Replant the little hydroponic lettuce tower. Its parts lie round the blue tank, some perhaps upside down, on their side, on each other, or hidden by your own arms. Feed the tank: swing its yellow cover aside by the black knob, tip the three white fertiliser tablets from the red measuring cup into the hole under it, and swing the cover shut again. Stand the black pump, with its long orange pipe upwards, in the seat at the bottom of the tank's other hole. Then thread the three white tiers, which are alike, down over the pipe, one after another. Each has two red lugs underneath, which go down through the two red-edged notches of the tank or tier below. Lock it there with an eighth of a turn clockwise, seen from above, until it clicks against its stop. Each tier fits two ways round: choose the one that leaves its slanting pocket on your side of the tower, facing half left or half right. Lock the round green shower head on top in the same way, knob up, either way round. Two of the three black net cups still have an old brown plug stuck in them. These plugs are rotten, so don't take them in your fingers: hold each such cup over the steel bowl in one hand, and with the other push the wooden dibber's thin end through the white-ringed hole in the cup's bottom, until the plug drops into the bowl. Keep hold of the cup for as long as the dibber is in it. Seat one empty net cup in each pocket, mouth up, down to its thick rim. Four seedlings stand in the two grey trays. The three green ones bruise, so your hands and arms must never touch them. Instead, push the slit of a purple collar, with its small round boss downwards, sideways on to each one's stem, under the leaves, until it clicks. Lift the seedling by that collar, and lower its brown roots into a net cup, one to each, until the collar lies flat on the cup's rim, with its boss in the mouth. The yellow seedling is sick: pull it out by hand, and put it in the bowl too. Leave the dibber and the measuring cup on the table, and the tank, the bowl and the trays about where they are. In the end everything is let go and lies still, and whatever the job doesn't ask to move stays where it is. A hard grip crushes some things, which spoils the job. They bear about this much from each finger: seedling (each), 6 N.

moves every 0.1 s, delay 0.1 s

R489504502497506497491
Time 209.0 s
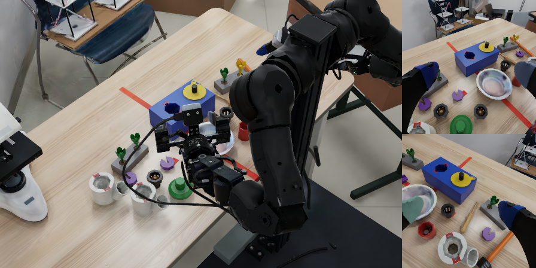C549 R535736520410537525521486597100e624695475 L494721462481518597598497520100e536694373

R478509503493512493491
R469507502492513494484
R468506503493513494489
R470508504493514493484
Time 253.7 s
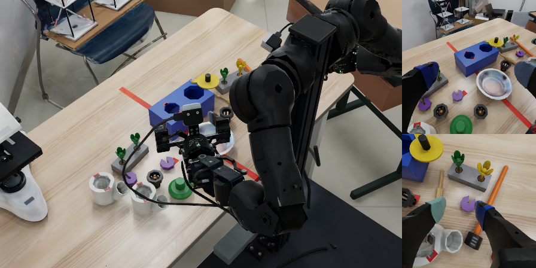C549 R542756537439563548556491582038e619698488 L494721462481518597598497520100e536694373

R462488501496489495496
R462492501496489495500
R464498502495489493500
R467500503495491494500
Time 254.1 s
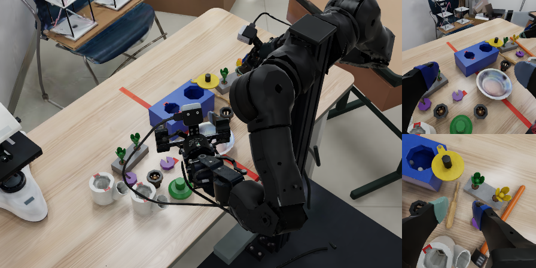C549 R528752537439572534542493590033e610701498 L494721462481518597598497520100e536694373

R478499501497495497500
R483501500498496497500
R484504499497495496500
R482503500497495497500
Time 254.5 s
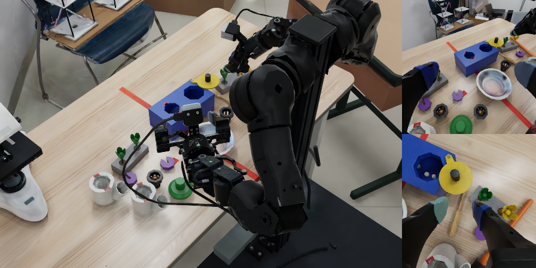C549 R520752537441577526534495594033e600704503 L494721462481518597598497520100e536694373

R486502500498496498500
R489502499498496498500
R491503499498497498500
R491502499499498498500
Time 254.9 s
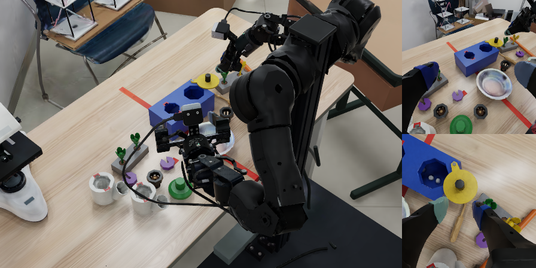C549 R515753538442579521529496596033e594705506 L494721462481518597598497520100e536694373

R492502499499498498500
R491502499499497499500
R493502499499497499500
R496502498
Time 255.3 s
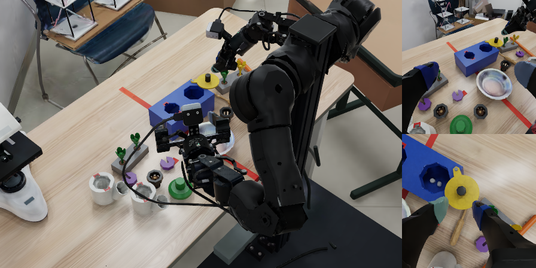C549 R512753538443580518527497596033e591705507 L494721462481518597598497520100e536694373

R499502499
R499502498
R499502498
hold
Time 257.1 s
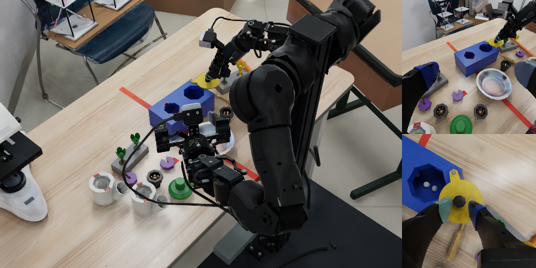C549 R507762539444581517526497597021e584706506 L494721462481518597598497520100e536694373

R498504500
hold
hold
hold
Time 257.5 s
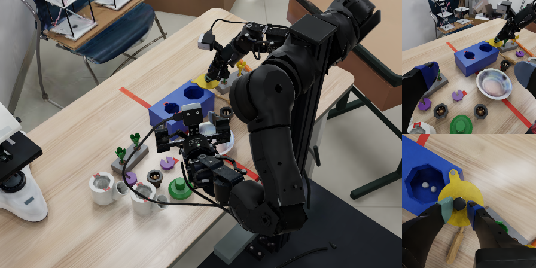C549 R507764539444581518526497597019e583707506 L494721462481518597598497520100e536694373

hold
R500500496500505500500
R500500491499511500500
R498500486499512501500
R497501484499512501500
R495501484499511500500
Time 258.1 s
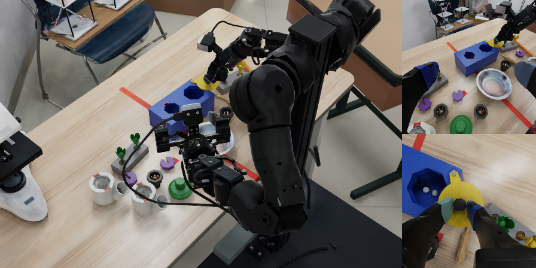C549 R506764537447580526540496592019e583709503 L494721462481518597598497520100e536694373

R494500484499511500500
R492500487499512500500
R491500487499511501500
R490500489499511501500
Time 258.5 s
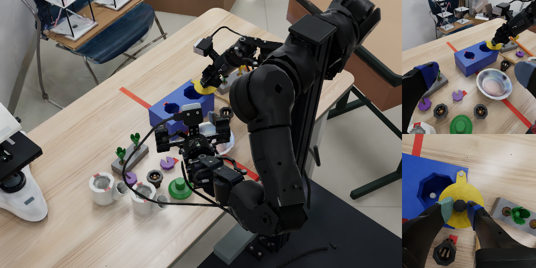C549 R504764533452580535555496584019e580711498 L494721462481518597598497520100e536694373

R490501492499512500500
R490501492499511500500
R490500494499510500500
R493500496499506500500
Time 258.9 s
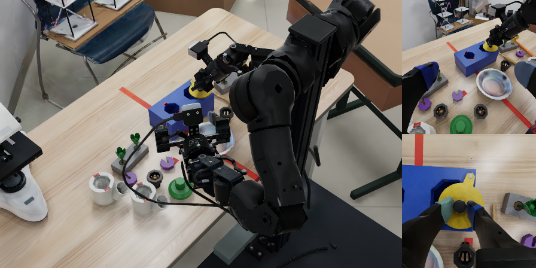C549 R501764529458580542568497574019e574712494 L494721462481518597598497520100e536694373

R494500498500505500500
R494500500500506500500
R495500499500505500500
R495500499500505500500e490501490
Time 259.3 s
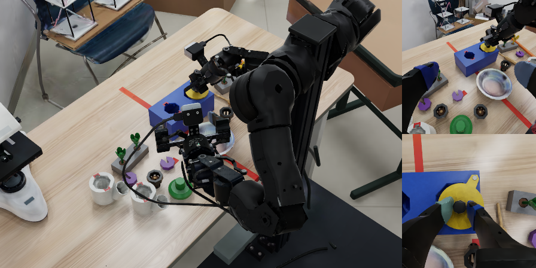C549 R498764529462581545573497568019e570712492 L494721462481518597598497520100e536694373

R494500500500506500500e488500488
R496501498498505501500
hold
hold
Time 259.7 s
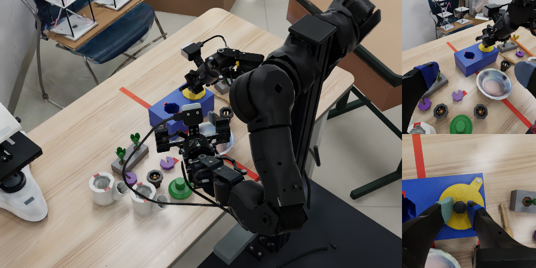C549 R496764528464580547577497564019e566712489 L494721462481518597598497520100e536694373

hold
hold
R501500500500500500511
R500500500500500500511
R500500500500500500507
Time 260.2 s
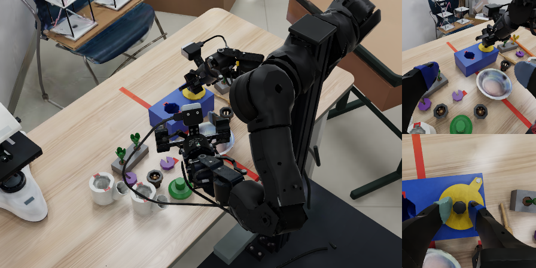C549 R496764528464580547577497564026e566713489 L494721462481518597598497520100e536694373

hold
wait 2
R503492498
R506485495
R507475492
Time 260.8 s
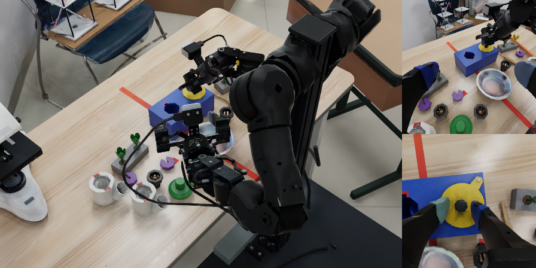C549 R497762527464581547577498563029e567713489 L494721462481518597598497520100e536694373

R509471490500500499500
R505480494e503502495
R501492498e500502493
R501502498
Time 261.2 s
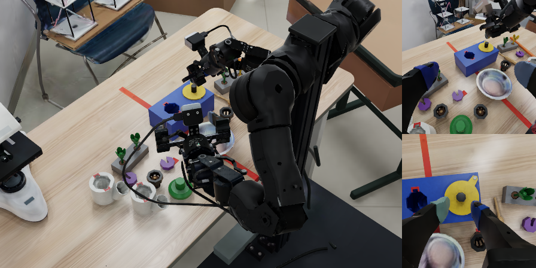C549 R499753526465580548578496563029e569713489 L494721462481518597598497520100e536694373

R500501498
hold
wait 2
R515504504496501497500
R529506508492502495500
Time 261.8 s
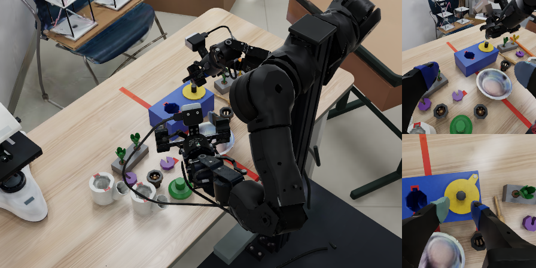C549 R500754525465582546577497563029e570713488 L494721462481518597598497520100e536694373

R537506514492504494500
R524503510495503496500e509502498
R523503508495502496500e507502496
R529505507492503495500
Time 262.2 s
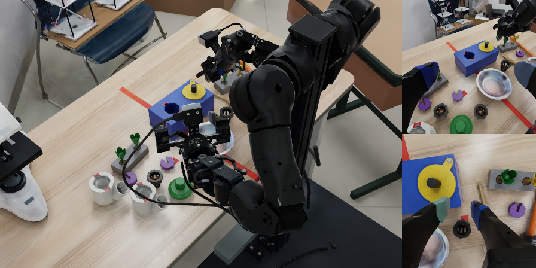C549 R512756528473588539579497561029e575714490 L494721462481518597598497520100e536694373

R536506511491504494500
R525503510495502496500
R524504509495502495500
R530506509493503494500
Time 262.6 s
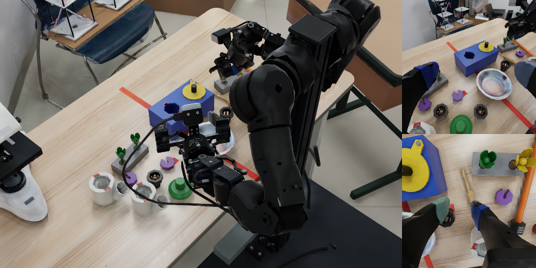C549 R523758530480593530581499558029e579714491 L494721462481518597598497520100e536694373

R538507514492504493500e512498506
R527505510495503495500
R525505508494503495500
R531507509492503494500
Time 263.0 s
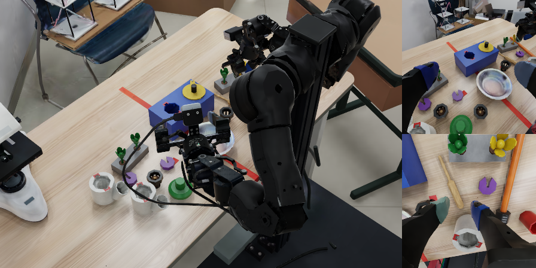C549 R534760533487597521583499556029e583713493 L494721462481518597598497520100e536694373

R539507514492504492500
R526505509494503495500
R525505508494503495500e514492514
R529506509493503494500e516490517
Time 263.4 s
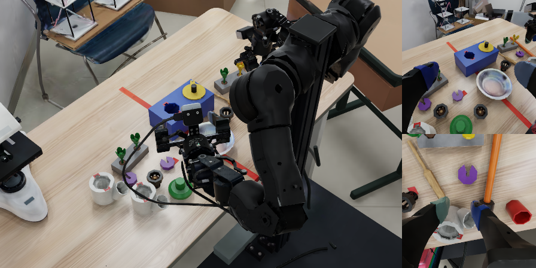C549 R545762535495599511585499553029e586711497 L494721462481518597598497520100e536694373

R535505513494503492500
R526504509494502495500
R515508506497501497500
R508511504499501499500
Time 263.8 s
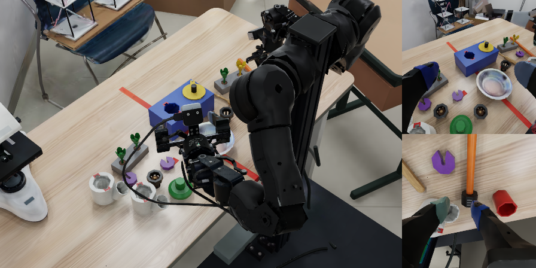C549 R556764537503600502586497551029e591708501 L494721462481518597598497520100e536694373

R505512502e505495506
R504511501499501499500e506494507
R507509502
R504508501
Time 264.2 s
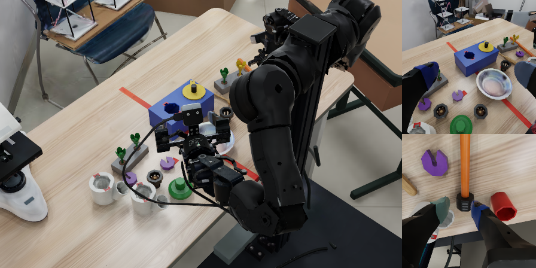C549 R558768538503600500587497550029e592707503 L494721462481518597598497520100e536694373

R502507502499500500500
R503507501
R502506502
R501503502e502496505
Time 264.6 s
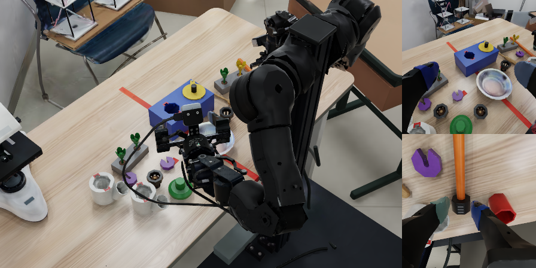C549 R560771538504600499587497550029e592707503 L494721462481518597598497520100e536694373

Re502496505
R501499503
R501499503
R500499502
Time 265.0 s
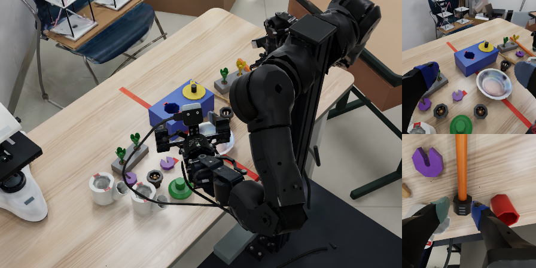C549 R559772537503600498587498550029e592707504 L494721462481518597598497520100e536694373

R500500501
hold
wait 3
R500509502
R500515502
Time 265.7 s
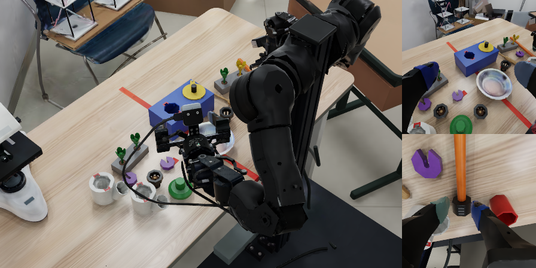C549 R559772538504600499587497550029e592707504 L494721462481518597598497520100e536694373

R501517500
R499515498
R499512498
R499509498
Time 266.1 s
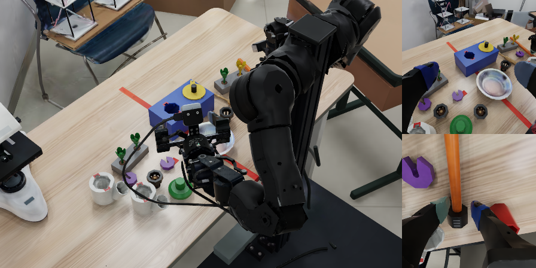C549 R560777540504600500587497549029e590707504 L494721462481518597598497520100e536694373

R499508498
R499506498
R499507497
R499508498
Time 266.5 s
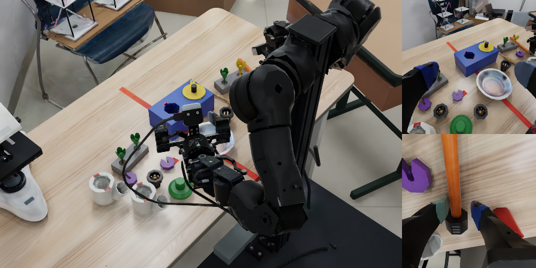C549 R560780539504600500587497549029e589707504 L494721462481518597598497520100e536694373

R499507498
R498503498500500500471
R498501498500500500471
R498500498500499500484
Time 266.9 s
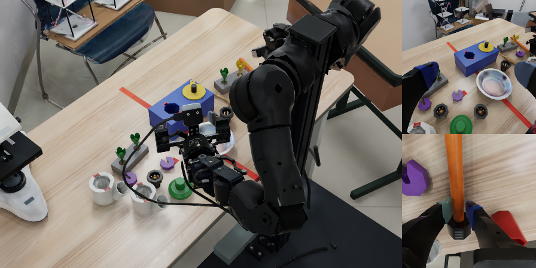C549 R560782539504600499587497549015e588708504 L494721462481518597598497520100e536694373

R499501498500499500487
R499501498499499500487
R499501498499500500487
R498500499
hold
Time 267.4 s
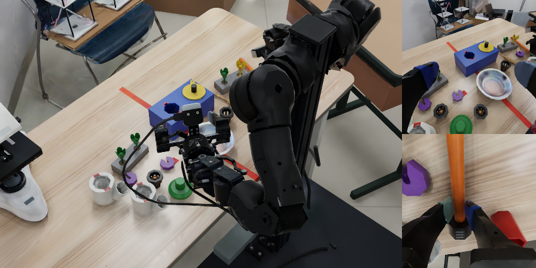C549 R560782539505600500587496549014e588708504 L494721462481518597598497520100e536694373

hold
hold
hold
R501489500 L511504509500499501476
R502477500 L522507519500498501476
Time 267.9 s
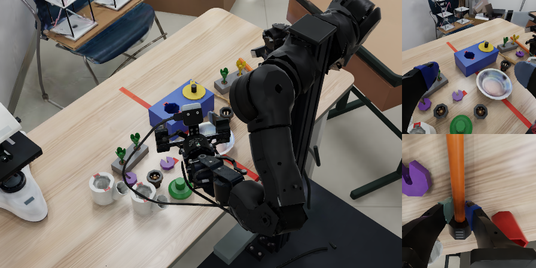C549 R559782539504600499587497549014e588707504 L495721462480518596598498520095e536694374

R501480503 L519503517502499500486
R503476503505498502490 L517503516502498500474
R502469496507495503490 L520507518501497501475
R502473498507495503490 L520506516502499500486
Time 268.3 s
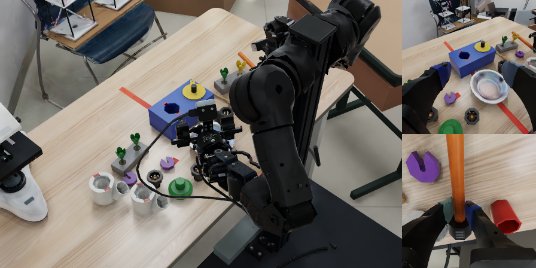C549 R559773538503600501586497551014e593707503 L503724468477518596597499523061e541697377

R501478497510493504490 L519505516501498500474
R503480494513490505490 L522509519500497501476
R502485495510492504490e526490496 L519506516501499499486
R501484494511492505490e526488495 L507503506
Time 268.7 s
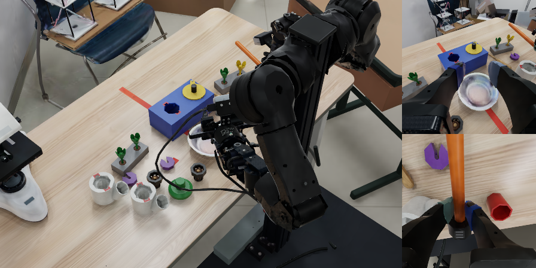C549 R560766536496599513581495559014e603705499 L511727475475516596597499525030e547699381

R500480492514490507490
R496479484513487509490
R493479484513487510490
R487481482513487512490
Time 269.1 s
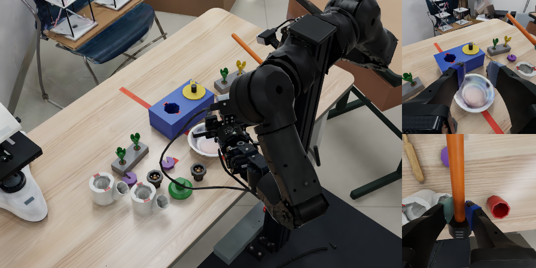C549 R558759533483595528573493568014e613701495 L513727476476516596597498525030e548700382

R484483479511487513490
R480486476509487514490
R477488474508488514490
R476488474508488514490
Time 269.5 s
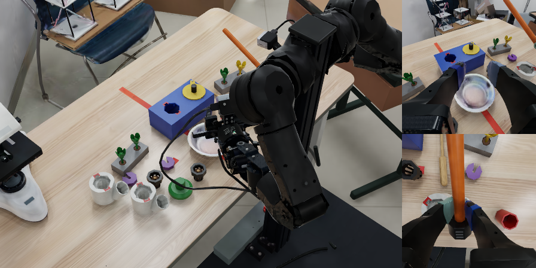C549 R550754526461584537561494579014e619698488 L512727476475516596597498525030e548700382

R475488473507487515490
R475488474507488515490
R476489474507488515490
R476489473507488515490
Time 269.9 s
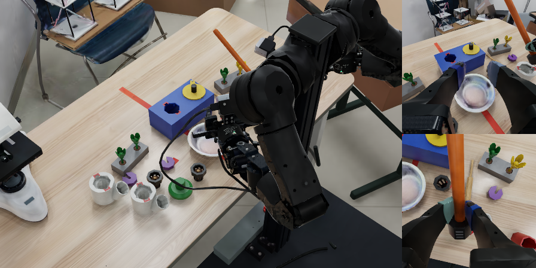C549 R539749517438569537548496588014e622697482 L512727476475516596597498525030e547700382

R477491474507488514490
R477492475507488514490
R476492476507489515490
R475493476505489516490
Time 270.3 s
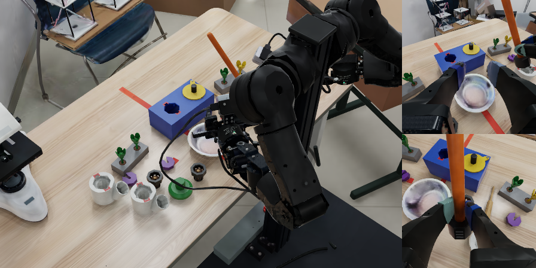C549 R528745508420551532534495594014e621698479 L512727476475516596597499525030e547700382

R474494476504489517490
R475497477503489517490
R475499477502489517490
R485500487502494510490
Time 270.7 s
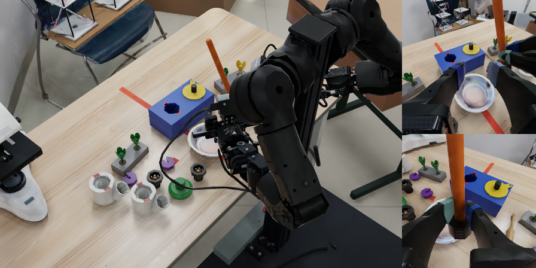C549 R516743498406529520520496598014e618702478 L512727476475516596597499525030e547700382

R487501489501495509490
R485499488500494511490
R484501487500494511490
R490500493501497507490
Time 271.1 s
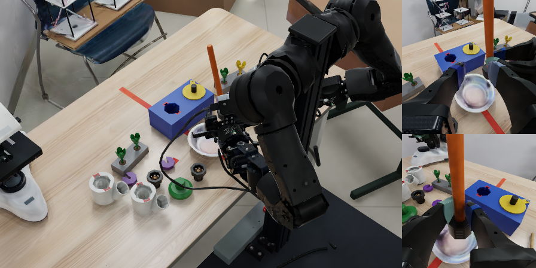C549 R510743492402515513513498599014e613706478 L512727476475516596597499525030e547700382

R492500494501497505490
R492498494501496506490
R492498494500496507490
R493499495500497506490
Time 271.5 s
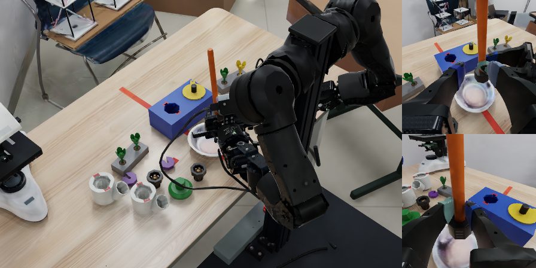C549 R506743490401507508508499600014e609708478 L512727476475516596597499525030e547700382

R493500495500498505490
R493499495500498505490
R494499495501497505490
R495498496501498504490
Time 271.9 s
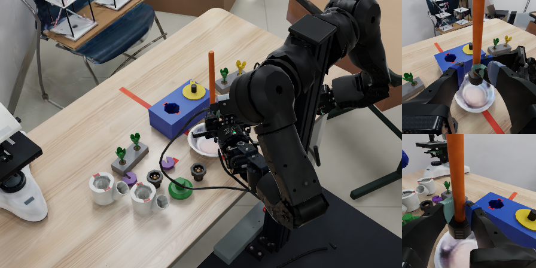C549 R504743487400501505505500600014e606710478 L512727476475516596597499525030e547700382

R497498498
R499497499
R499497501
R499497501
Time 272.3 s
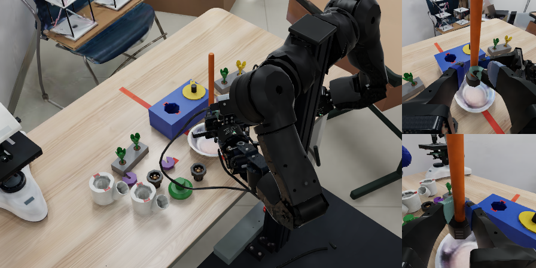C549 R503743487400499504504500600014e605710478 L512727476475516596597499525030e547700382

R499497501
R500497500
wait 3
L497502509
L496503516
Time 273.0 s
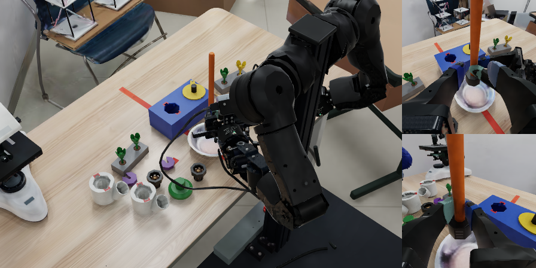C549 R503743486400498504504499600014e605710478 L512727476475516596597499525030e547700383

L496502517501500500500
L498502514
L498503511
L499502509
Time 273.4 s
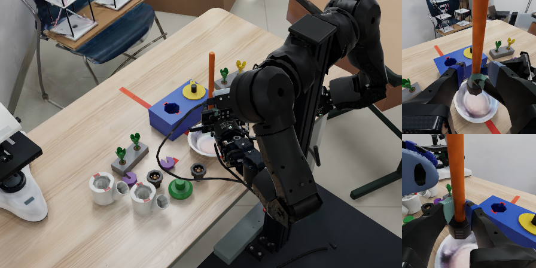C549 R503743486400498504504499600014e605710478 L510728482475515596597499526030e546705387

L499502508
L500501507
L499501507
L499501507
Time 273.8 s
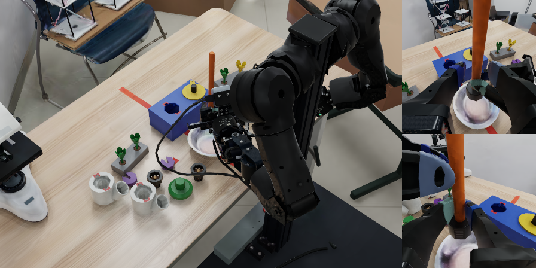C549 R503743486400498504504499600014e605710478 L509729485475515596597499526030e545707390

L499501506
L501501503501501500470e494502500
L501501501500501500470e495501498
L501501500500500499483
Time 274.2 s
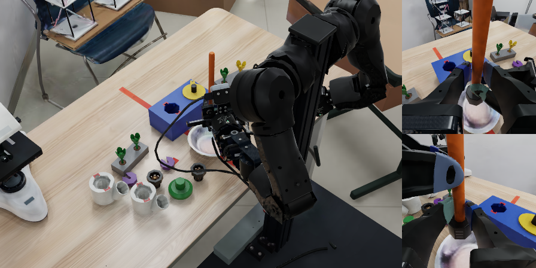C549 R503743486400498504504499600014e605710478 L509729487475515596597499525016e545708391

L500500500500500499486
L500500500500500500486
L500500500500500500486
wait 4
R500500500500500500514
R500501500500500500511
R500501500500500500509
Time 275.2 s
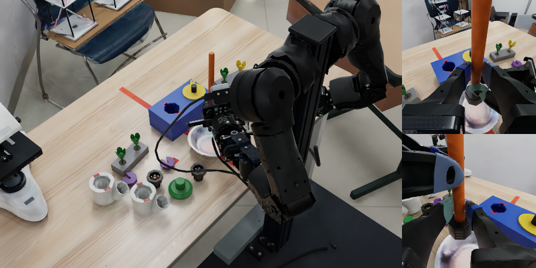C549 R503742486400498504504499600020e605710478 L509729487475515596597499525015e544708391

R500502501
hold
hold
R507501501
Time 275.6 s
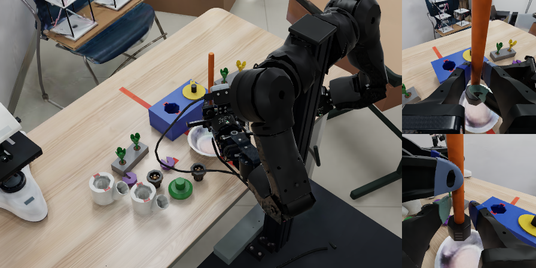C549 R503742486400497504504499600024e605710478 L509729487475516596597499526015e544708391

R514500502
R520501501
R520500501
R518500500
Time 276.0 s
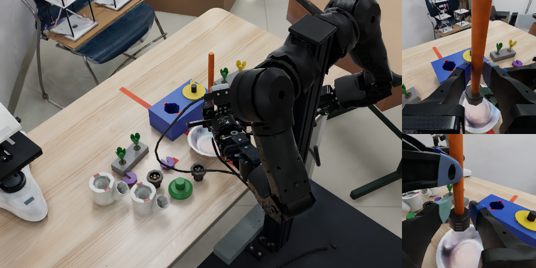C549 R507742487400497504504499600024e608709479 L509729487475515596597499526015e544708391

R511500501
R508500500
R508499501
R510500501
